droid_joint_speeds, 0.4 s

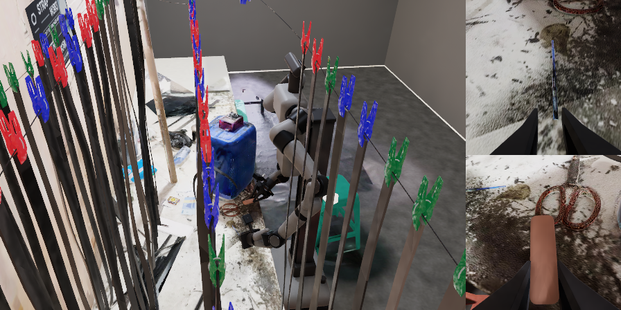R joints 55 40 -32 -119 -7 -5 14, 154 22 47, 74 43 -51, 44 -89 -11, 23. L joints 29 70 -15 -93 11 -34 -31, 233 263 30, 39 -70 -59, -90 -42 -8, 22. Camera 381 1594 1405, -6 -82 -56, -100 8 0

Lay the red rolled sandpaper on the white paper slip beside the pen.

[-0.06, 0.01, -0.03, 0.02, -0.05, -0.03, -0.12, 1.00, 0.00, 0.10, 0.00, -0.09, -0.04, -0.02, 0.04, 0.75]
